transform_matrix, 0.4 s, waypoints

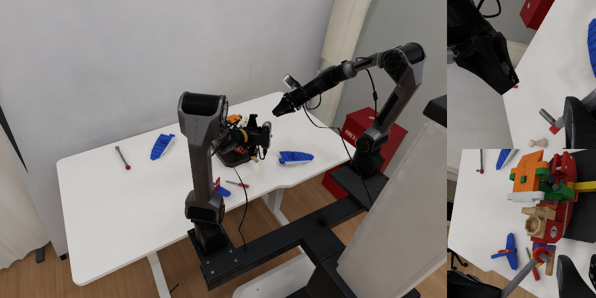R 291 -125 228, 29 72 -64, 20 -69 -69, 19. L 214 -21 219, 24 -90 -36, -44 23 -87, 8. Camera -392 449 840, 66 -33 -68, -45 -89 0
right matrix: 0.937 0.198 0.288 0.291 -0.073 -0.695 0.716 -0.125 0.341 -0.692 -0.637 0.228; gripper: 0.019
left matrix: -0.866 -0.437 0.244 0.214 -0.371 0.232 -0.899 -0.021 0.336 -0.869 -0.363 0.219; gripper: 0.008

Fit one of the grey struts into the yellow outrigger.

right matrix: 0.665 0.595 0.452 0.290 0.216 -0.732 0.646 -0.147 0.715 -0.332 -0.615 0.249; gripper: 0.018
left matrix: -0.866 -0.436 0.243 0.214 -0.370 0.232 -0.900 -0.021 0.336 -0.869 -0.362 0.219; gripper: 0.000
